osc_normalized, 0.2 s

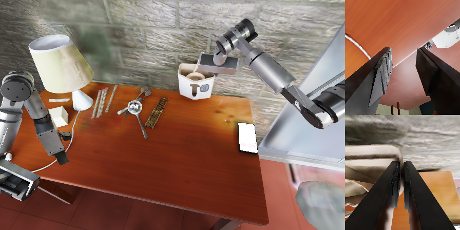R 841 -107 184, 67 -8 -74, -14 -99 -2, 6. L 412 447 86, -24 1 -97, -68 -71 17, 33. Base. Head 6 48. Camera 174 4 621, 66 9 -74, 11 -99 -2

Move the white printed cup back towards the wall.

[-0.032, 0.033, -0.126, -0.023, 0.066, 0.000, 1.00, 0.000, 0.000, 0.000, 0.000, 0.000, 0.000, 0.12, 0.000, 0.000, 0.000, 0.000, 0.000]
